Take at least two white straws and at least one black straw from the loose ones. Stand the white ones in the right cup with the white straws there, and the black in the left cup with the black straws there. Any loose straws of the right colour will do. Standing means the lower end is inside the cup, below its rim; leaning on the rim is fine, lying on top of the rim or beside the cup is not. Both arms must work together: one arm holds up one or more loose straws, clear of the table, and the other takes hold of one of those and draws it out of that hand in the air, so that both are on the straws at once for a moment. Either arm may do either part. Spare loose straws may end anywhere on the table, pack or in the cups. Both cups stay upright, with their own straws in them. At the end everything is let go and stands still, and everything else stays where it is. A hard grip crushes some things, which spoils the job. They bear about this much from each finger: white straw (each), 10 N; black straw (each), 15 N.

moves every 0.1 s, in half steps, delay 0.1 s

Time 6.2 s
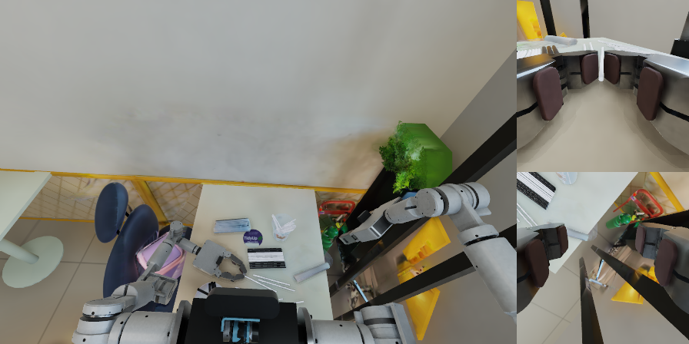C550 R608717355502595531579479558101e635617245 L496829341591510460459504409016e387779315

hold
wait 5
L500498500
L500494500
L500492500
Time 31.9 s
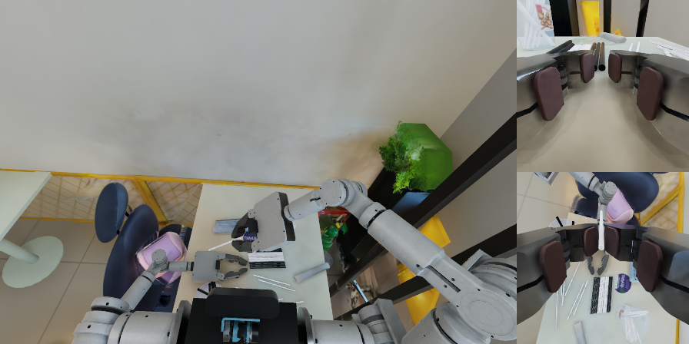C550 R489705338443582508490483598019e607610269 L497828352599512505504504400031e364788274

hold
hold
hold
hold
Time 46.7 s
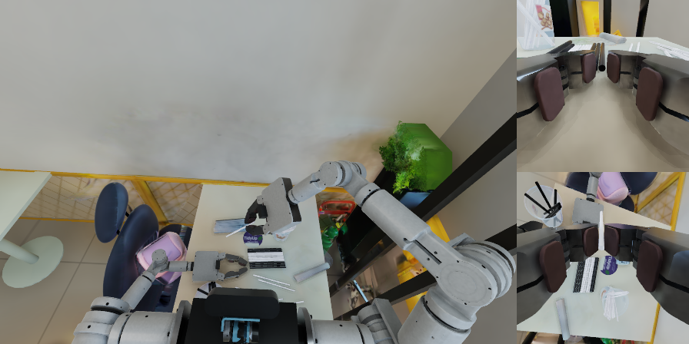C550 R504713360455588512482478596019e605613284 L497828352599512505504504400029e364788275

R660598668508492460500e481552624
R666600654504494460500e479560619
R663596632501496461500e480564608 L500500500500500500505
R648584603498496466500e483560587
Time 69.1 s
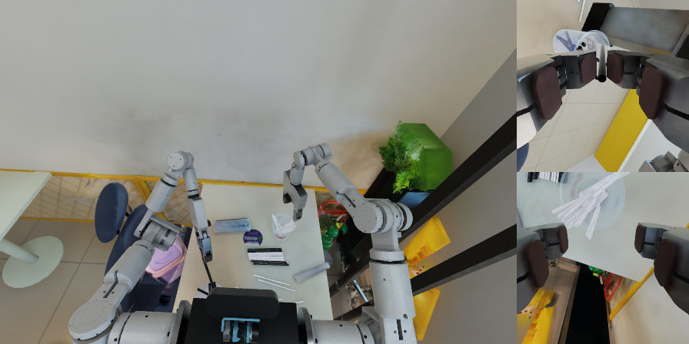C550 R556769409508599510465493593101e588643329 L456757337520569431540430441020e396723356

L523514493505508513500
L523514493505508513500
L525514494505506513500
L524514491506506512500
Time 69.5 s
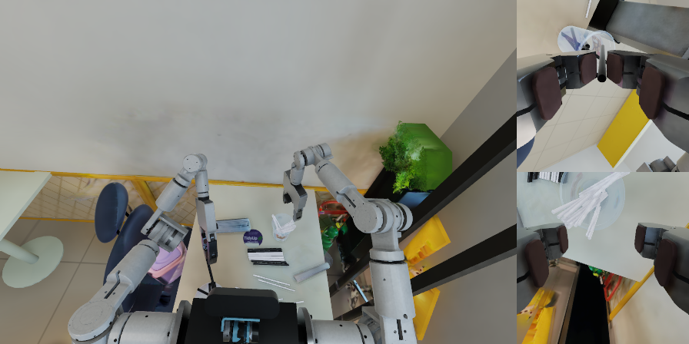C550 R556769409508599510465493593101e588643329 L460761336509573432544436437020e404720357

L520516490508506511500e526484501
L521516488508506511500e524484500
L520516490507506512500
L520516490506506512500
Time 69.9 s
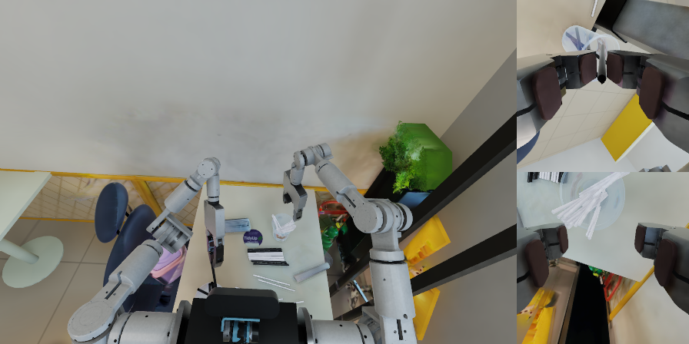C550 R556769409508599510465493593101e588643329 L465764334501577436546443432020e411717356

L515512492506504507500
L513512491506504505500
L513516486507506508500
L517518484509506509500
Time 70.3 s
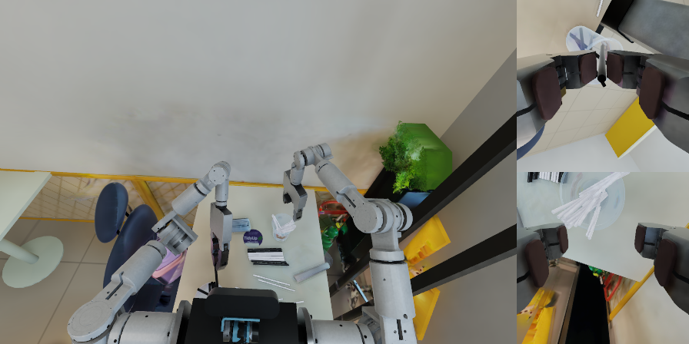C550 R556769409508599510465493593101e588643329 L468767332494580440547449428020e417716356

L517518484510504507500
L516518485510504507500e517494497
L512514488508504506500e514490498
L503516488508504502500
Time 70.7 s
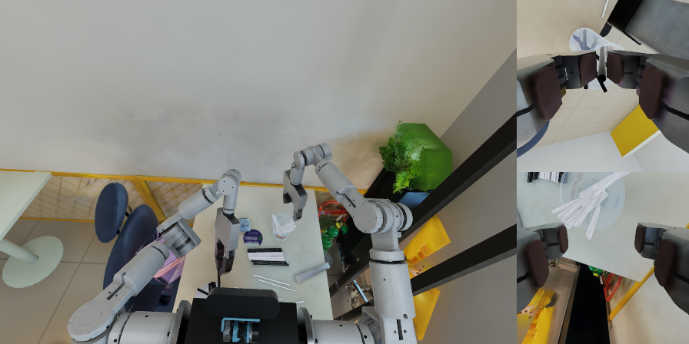C550 R556769409508599510465493593101e588643329 L471771329487583446547457423020e421716355

L499520484510504498500
L498524481512504499500
L499524484512504497500
L498514490507502499500
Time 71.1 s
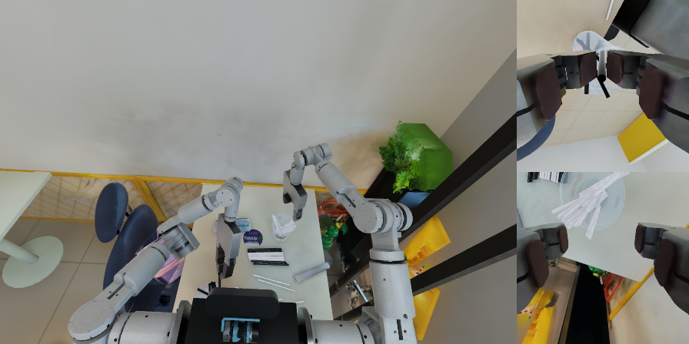C550 R556769409508599510465493593101e588643329 L472774326487587453544463419020e421719354

L498514490505502498500
L500520487510502498500
L500524482512504499500
L499516488507504499500
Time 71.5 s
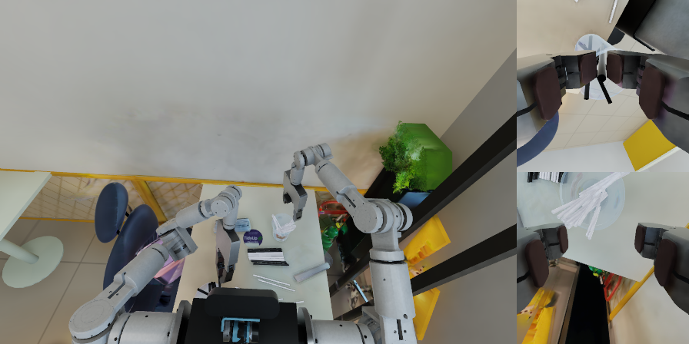C550 R556769409508599510465493593101e588643329 L472778323487590459543468416020e419722354

L499516488507502499500
L498522486510502498500
L498516490505502498500e501522494
L499510493503502499500e505518494
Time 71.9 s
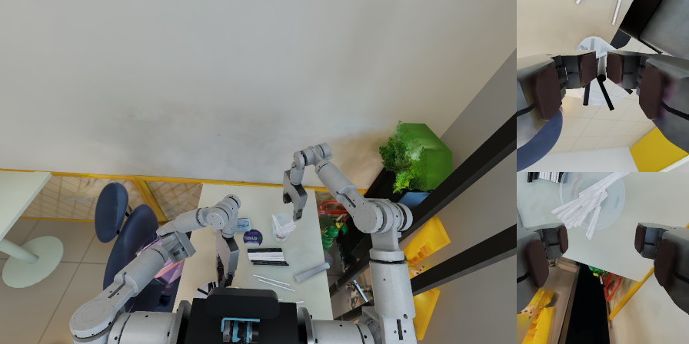C550 R556769409508599510465493593101e588643329 L471782320487593464541472413020e418725354

L500510491504502500500
L498506495503500499526
L500500500501500498526
L502496501500500500508
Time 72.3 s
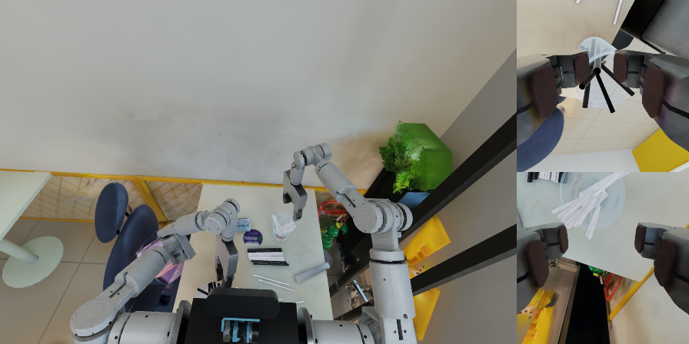C550 R556769409508599510465493593101e588643329 L471783319487593466540474412043e419727353

hold
L500494500
L500490500
L498482504495500497500
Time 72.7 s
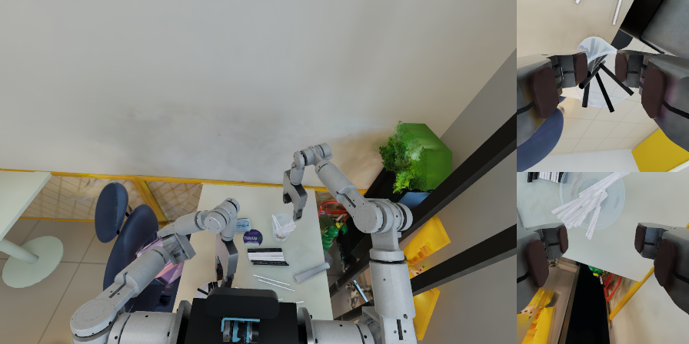C550 R556769409508599510465493593101e588643329 L471783319488593466540473412045e419727353

L498476510491500496500
L498474514489500495500
L498476514487500494500
L498476513487498494500
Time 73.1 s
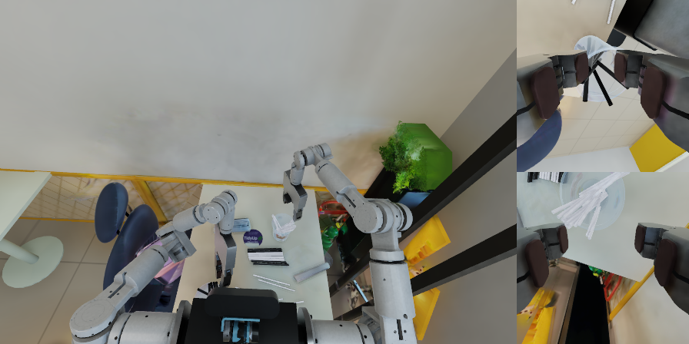C550 R556769409508599510465493593101e588643329 L471778321490591460539466414044e417725354

L499484506495498497500
L498486510495500496500
L495482515492500494500
L493478519490498493500e477484507
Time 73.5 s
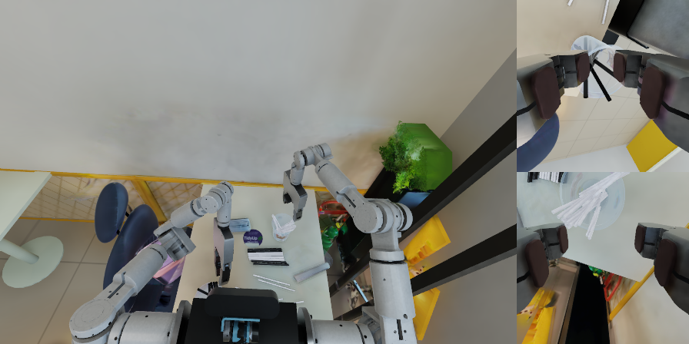C550 R556769409508599510465493593101e588643329 L470774323494589455537460416044e415724354

L493478519490500493500e479482508
L492478521489500495500
L496478518489498495500
L498486513494498495500
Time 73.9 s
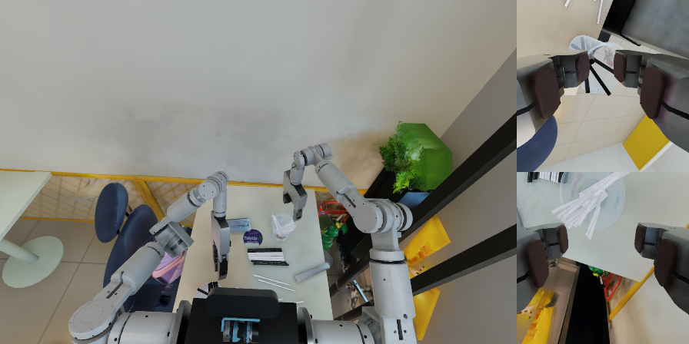C550 R556769409508599510465493593101e588643329 L469769327498585448536452420045e412721356

L500496504
hold
hold
hold
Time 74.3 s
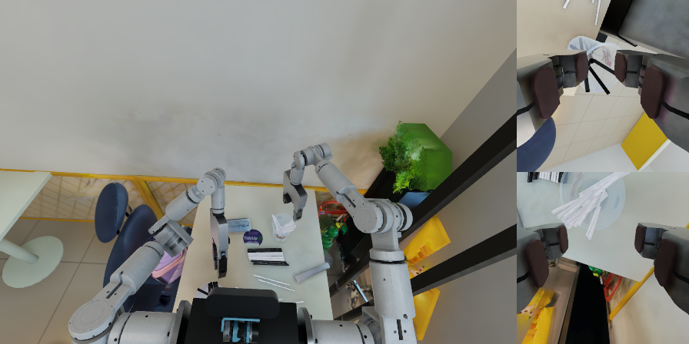C550 R556769409508599510465493593101e588643329 L469768328499584446535450421046e411721356

hold
hold
hold
hold
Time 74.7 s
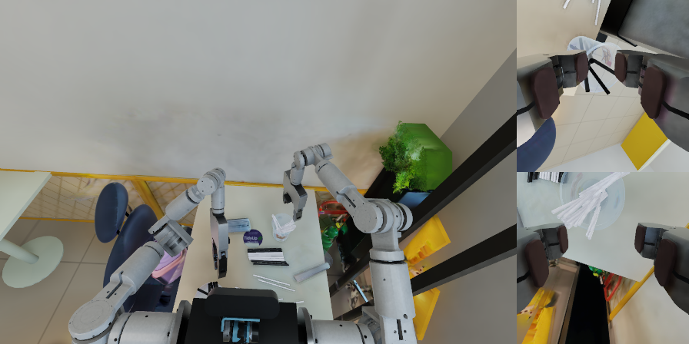C550 R556769409508599510465493593101e588643329 L469768328499584446535450421046e411721356

hold
hold
hold
hold
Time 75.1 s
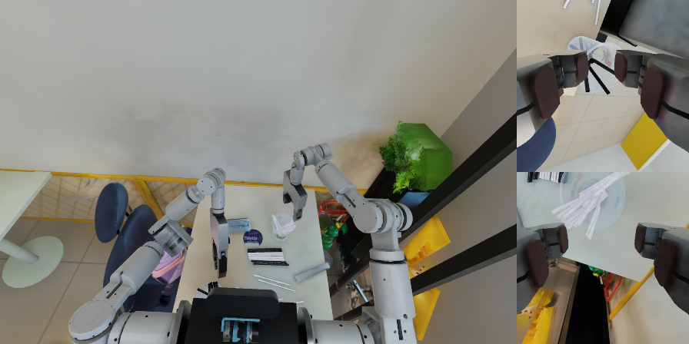C550 R556769409508599510465493593101e588643329 L469768328499584446535450421044e411721356

hold
hold
hold
hold
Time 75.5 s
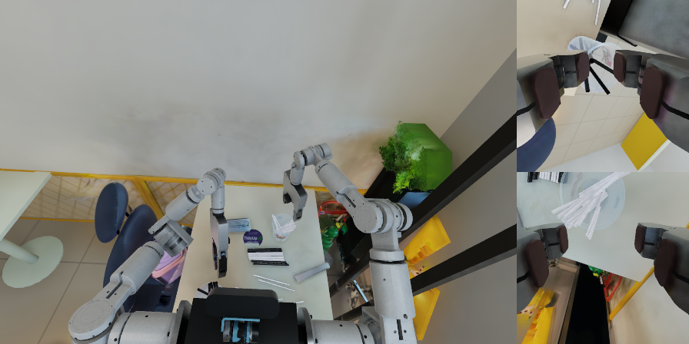C550 R556769409508599510465493593101e588643329 L469768328499584446535450421044e411721356

hold
hold
hold
hold
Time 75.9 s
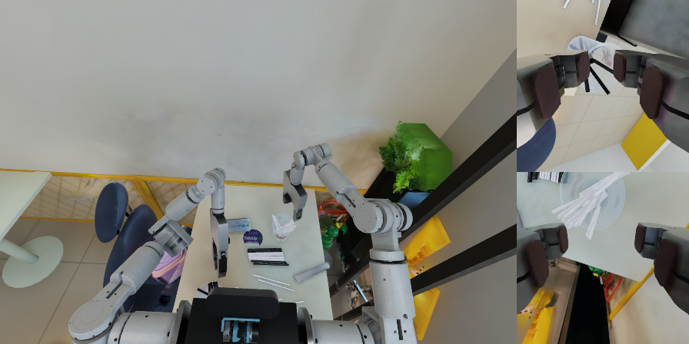C550 R556769409508599510465493593101e588643329 L469768328499584446535450421045e411721356

hold
hold
hold
hold
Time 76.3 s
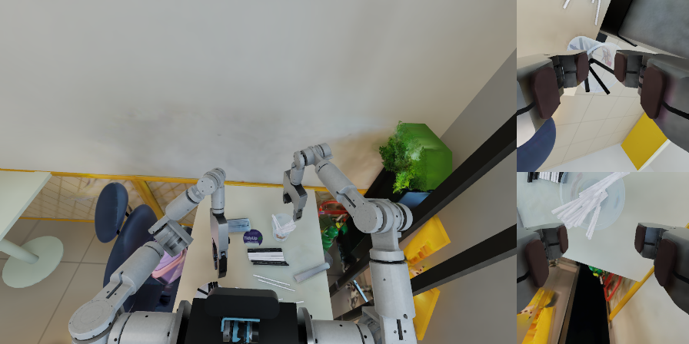C550 R556769409508599510465493593101e588643329 L469768328499584446535450421046e411721356

hold
hold
hold
hold
